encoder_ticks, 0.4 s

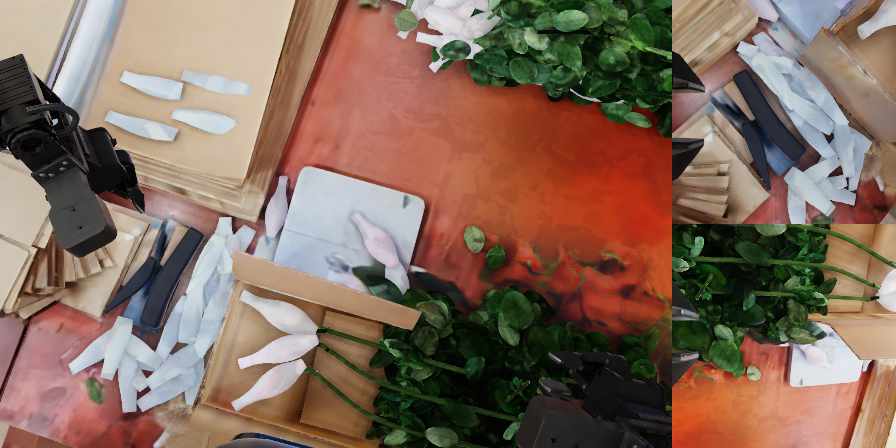R joints 39 -29 -6 -155 46 25 83, 259 -203 213, 33 37 -87, 94 -4 34, 24. L joints -11 69 -32 -101 -13 -27 -80, 313 315 130, -18 -24 -95, -68 73 -6, 35. Camera 191 16 1002, 19 5 -98, 27 -96 0
2492,1716,1977,287,2577,2331,2993,24,1928,2829,1685,894,1895,1742,1141,35

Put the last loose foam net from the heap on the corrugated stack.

2492,1716,1977,287,2577,2331,2993,24,1986,2884,1665,798,1799,1644,1196,36
